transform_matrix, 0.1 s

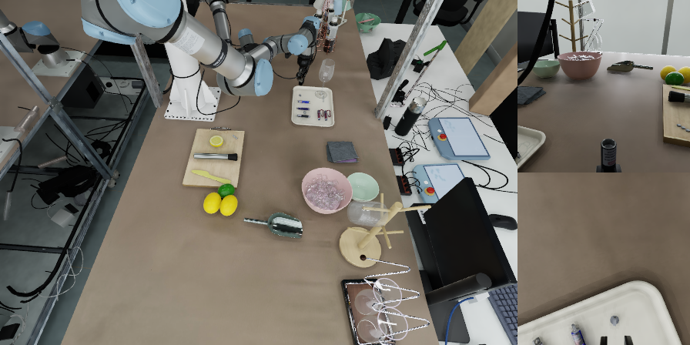R 570 98 96, 0 0 -100, 41 91 0, 18. L 349 22 125, 30 -89 -35, -95 -32 0, 12. Camera 417 -1132 1011, -3 57 -82, 100 6 0
right matrix: -0.910 0.414 0.002 0.570 0.414 0.910 -0.003 0.098 -0.003 -0.002 -1.000 0.096; gripper: 0.018
left matrix: 0.110 -0.948 0.300 0.349 -0.331 -0.320 -0.888 0.022 0.937 -0.002 -0.349 0.125; gripper: 0.012

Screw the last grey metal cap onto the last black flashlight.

right matrix: -0.882 0.472 0.002 0.575 0.472 0.882 -0.003 0.098 -0.003 -0.002 -1.000 0.092
left matrix: 0.110 -0.948 0.300 0.349 -0.330 -0.319 -0.888 0.022 0.937 -0.002 -0.348 0.125; gripper: 0.000
